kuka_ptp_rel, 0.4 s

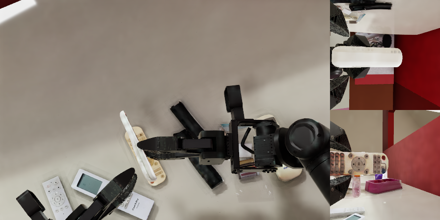R joints 4 -17 5 -85 -77 61 34, 352 -13 195, 37 93 0, 0 0 -100, 44. L joints 13 20 -5 -93 82 57 -30, 313 8 192, 39 -92 0, 0 0 100, 72. Camera 154 16 1181, 25 -10 -96, -38 -92 0

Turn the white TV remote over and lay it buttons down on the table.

R: PTP_REL {A1 -0.03, A2 -0.27, A3 0.32, A4 0.06, A5 -0.38, A6 -0.31, A7 -0.03}
R: GRIP(0.0)
L: PTP_REL {A1 -1.05, A2 -0.20, A3 -1.97, A4 0.50, A5 1.04, A6 -1.59, A7 1.30}
L: GRIP(72.4)
